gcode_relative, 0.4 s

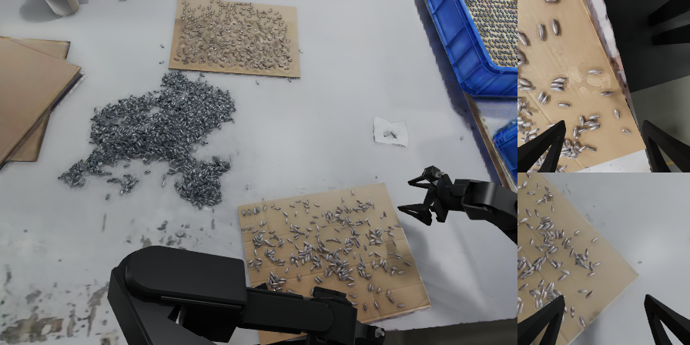R 483 -194 113, 36 50 -79, 82 -57 1, 79. L 211 77 85, -3 -10 -99, -95 31 0, 78. Camera 259 284 820, 39 -12 -91, -8 -99 10

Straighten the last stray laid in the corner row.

T1 G91 G1 X0.0 Y0.0 Z0.0 A0.0 B0.0 C0.0 S79.9
T2 G91 G1 X20.6 Y4.0 Z0.3 A-1.4 B-0.6 C8.4 S35.3
